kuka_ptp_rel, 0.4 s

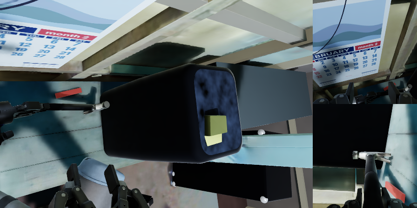R joints -38 -135 -81 -133 43 255, 537 -57 103, 15 -98 -12, -14 10 -98, 32. L joints -86 -63 -74 -85 80 9, 375 52 708, 73 -13 -67, -18 -98 -1, 54. Camera 429 209 1044, 10 -64 -76, -7 -76 64

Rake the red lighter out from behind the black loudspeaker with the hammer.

R: PTP_REL {A1 -0.29, A2 -1.95, A3 2.70, A4 -2.43, A5 5.93, A6 -1.32}
R: GRIP(0.4)
L: GRIP(54.1)
